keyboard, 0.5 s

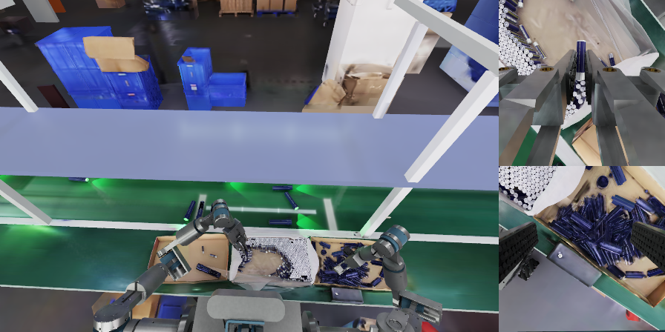R 411 1084 375, -5 98 21, 83 -7 56, 92. L -36 1137 456, 27 95 -14, -69 8 -72, 8. Camera 1302, -1 74 67, 100 1 0

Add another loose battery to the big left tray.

L> a104 f54 w30 k5 q18 l2 x8
